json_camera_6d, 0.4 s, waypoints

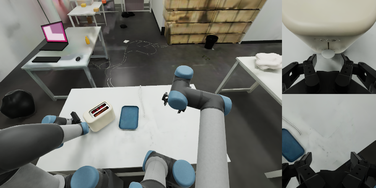R 194 88 744, 1 64 77, 79 47 -40, 85. L -452 260 956, 35 34 87, 68 55 -49, 55. Camera 973, -1 -66 -75
{"right": {"position": [0.194, 0.088, 0.744], "rotation": [0.614, -0.612, 0.499, 0.789, 0.465, -0.401], "gripper": 0.085}, "left": {"position": [-0.452, 0.260, 0.956], "rotation": [0.648, -0.761, 0.036, 0.677, 0.554, -0.485], "gripper": 0.055}}

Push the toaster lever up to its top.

{"right": {"position": [0.194, 0.088, 0.744], "rotation": [0.614, -0.612, 0.499, 0.789, 0.465, -0.401], "gripper": 0.085}, "left": {"position": [-0.451, 0.261, 0.957], "rotation": [0.653, -0.756, 0.032, 0.670, 0.558, -0.489], "gripper": 0.020}}
